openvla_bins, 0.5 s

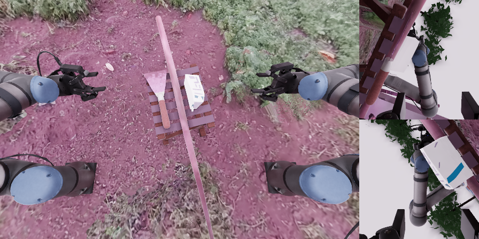R 269 -126 515, -100 2 -7, -2 79 61, 53. L -286 -134 525, 99 -8 -6, -10 -70 -71, 54. Camera 750, 0 -27 -96

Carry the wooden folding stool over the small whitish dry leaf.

115 132 135 133 130 142 154 140 132 134 131 127 114 155
